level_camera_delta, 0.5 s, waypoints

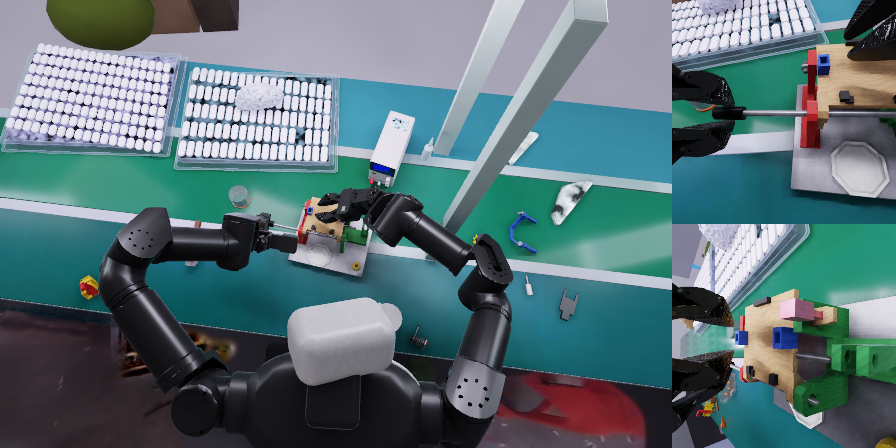R -54 1235 487, -68 71 18, -23 2 -97, 30. L -220 1283 460, 7 87 49, -19 50 -84, 18. Camera 1389, 0 94 34, 100 0 0

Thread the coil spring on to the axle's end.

R500500500500500500501 L528501494500500500482
